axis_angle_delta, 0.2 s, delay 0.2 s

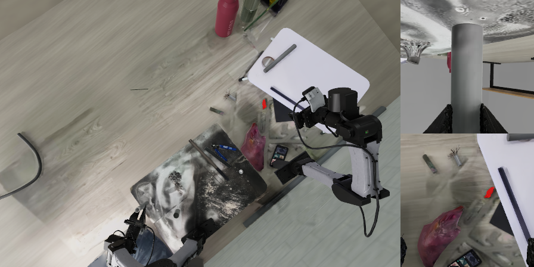R 280 -363 571, 46 -1 -89, -1 -100 0, 94. L 288 454 359, 57 -67 -49, 75 66 -3, 20. Camera 374 56 1330, 6 -4 -100, -56 -83 0

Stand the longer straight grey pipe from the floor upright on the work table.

right position: 0.0 0.0 0.0
left position: 0.4 -0.4 0.9; rotation: -0.56 -0.73 0.39 2.6; gripper: 0.0
